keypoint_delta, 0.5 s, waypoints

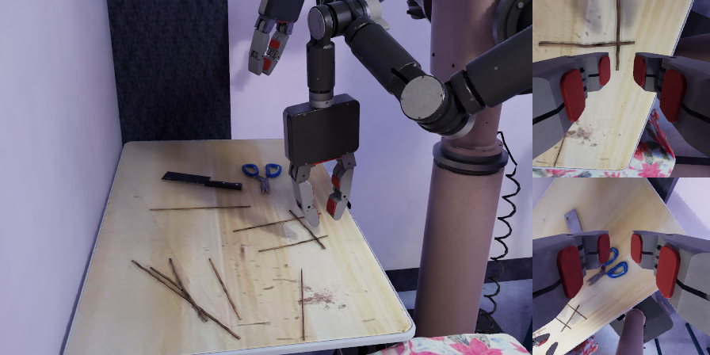R -19 399 1602, -32 95 -2, 56 21 80, 34. L 121 587 1099, 6 99 12, 94 -10 34, 37. Camera 659, 0 41 91, 100 0 0

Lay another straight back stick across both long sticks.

R500500500498499497503501504 L456520473469503512472489533
